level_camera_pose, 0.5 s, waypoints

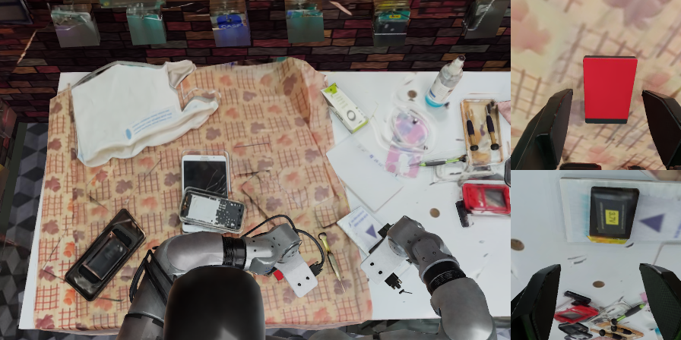R 291 926 242, 22 96 15, -63 2 77, 57. L 52 1008 226, 0 100 -2, -81 -1 -59, 54. Camera 1027, 0 92 40, 100 0 0
R573732311522596515437502577057 L513752307500600498419499441054

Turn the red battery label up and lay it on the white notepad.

R573732310522597515437503577057 L513753307500600498419499441054
